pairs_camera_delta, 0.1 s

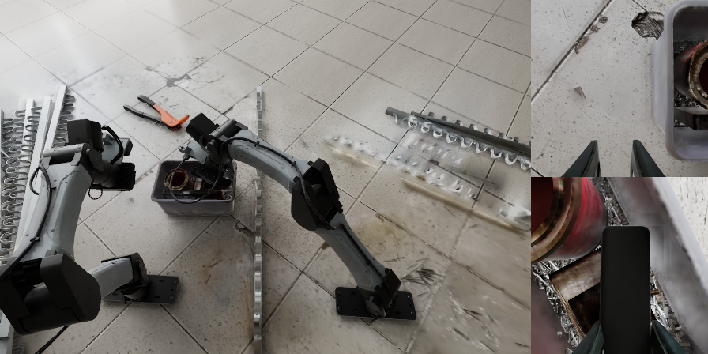R -166 -2 885, -33 38 86, 44 -75 50, 30. L -370 11 786, -1 16 99, 100 1 1, 22. Camera 828, 1 -56 -83

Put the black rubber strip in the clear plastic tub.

R: position x=+1 y=+7 z=+5 rotation rx=-1.0 ry=+0.8 rz=-0.5 grip=-30 | L: position x=+0 y=+0 z=+0 grip=-1
